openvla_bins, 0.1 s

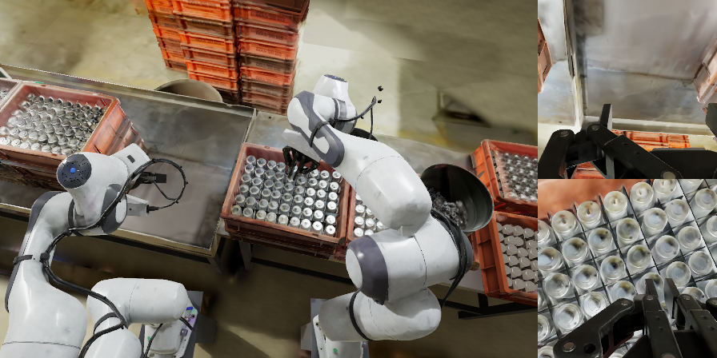R 82 -12 994, -28 77 58, -84 -49 25, 14. L -376 -3 918, 2 4 100, -100 -7 3, 88. Camera 1192, 1 -49 -87

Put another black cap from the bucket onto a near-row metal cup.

119 135 126 125 123 122 0 128 128 128 128 128 128 255
